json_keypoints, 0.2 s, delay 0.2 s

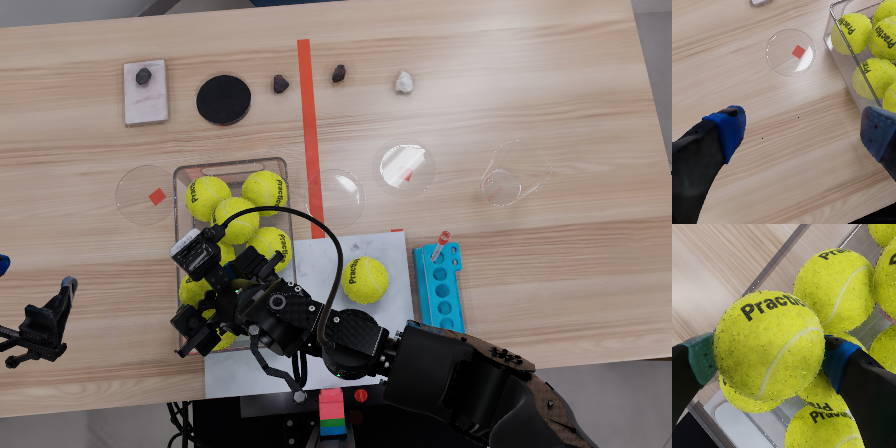R 220 147 87, 26 54 -80, 67 -70 -25, 62. L 240 306 207, 69 -29 -67, -39 -92 0, 73. Camera 128 -10 816, 22 -2 -97, -9 -100 0
{"right": {"points": [188.5, 81.6, 182.1, 192.9, 175.6, 97.0, 247.8, 118.2, 76.1]}, "left": {"points": [157.7, 340.4, 287.4, 222.0, 262.7, 207.4, 257.9, 348.5, 207.1]}}

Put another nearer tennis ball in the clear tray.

{"right": {"points": [189.5, 81.8, 182.9, 189.7, 180.5, 99.6, 253.5, 113.7, 75.3]}, "left": {"points": [157.7, 340.3, 287.3, 222.0, 262.9, 207.2, 257.9, 348.3, 207.0]}}
